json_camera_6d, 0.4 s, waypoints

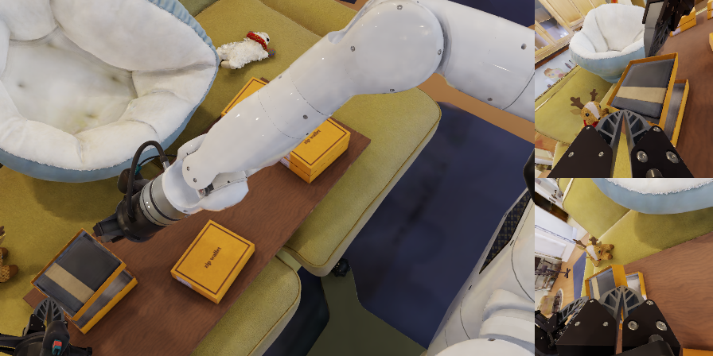R -283 112 944, -71 40 58, 57 -14 81, 0. L -369 216 899, -22 -56 80, 83 33 46, 0. Camera 974, 0 -55 -83
{"right": {"position": [-0.283, 0.112, 0.944], "rotation": [-0.403, -0.906, 0.129, 0.574, -0.140, 0.807], "gripper": 0.000}, "left": {"position": [-0.369, 0.216, 0.899], "rotation": [0.519, -0.761, -0.390, 0.826, 0.328, 0.459], "gripper": 0.000}}

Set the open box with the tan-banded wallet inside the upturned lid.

{"right": {"position": [-0.284, 0.114, 0.942], "rotation": [-0.405, -0.905, 0.133, 0.570, -0.136, 0.811], "gripper": 0.000}, "left": {"position": [-0.365, 0.211, 0.901], "rotation": [0.522, -0.755, -0.397, 0.826, 0.333, 0.454], "gripper": 0.000}}
